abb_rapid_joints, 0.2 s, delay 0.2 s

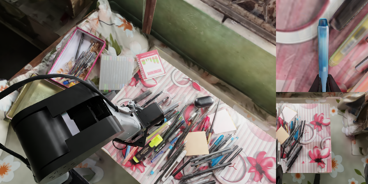R joints -13 78 99 -85 -6 -12, 274 -276 418, 45 0 -89, 0 -100 0, 98. L joints -18 111 37 -16 0 -45, 222 158 15, -2 1 -100, 45 -90 -2, 9. Camera 161 77 774, 26 21 -94, 62 -78 0
T_ROB_R: MoveAbsJ [-13.3,77.5,98.8,-84.9,-6.3,-12.0], vmax, fine, tool0;
T_ROB_R: g_MoveTo 98.2;
T_ROB_L: MoveAbsJ [-18.2,111.1,36.5,-16.4,-0.2,-44.6], vmax, fine, tool0;
T_ROB_L: g_MoveTo 8.6;

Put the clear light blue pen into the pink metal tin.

T_ROB_L: MoveAbsJ [-12.8,109.1,37.1,-18.4,-0.2,-39.2], vmax, fine, tool0;
T_ROB_L: g_MoveTo 5.2;
